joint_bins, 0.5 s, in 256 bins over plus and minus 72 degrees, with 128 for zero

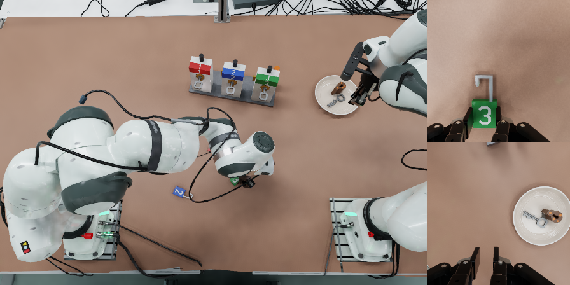R joints 35 -31 -18 -148 -12 119 -35, 371 -430 264, 0 -1 -100, 86 -50 1, 22. L joints -66 36 -7 -106 0 131 -23, 146 -43 13, -11 14 -98, -78 -62 0, 33. Camera -43 32 1043, 32 2 -95, 0 -100 -2

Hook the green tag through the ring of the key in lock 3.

128 128 128 128 128 128 128 64 126 111 129 120 130 125 122 0
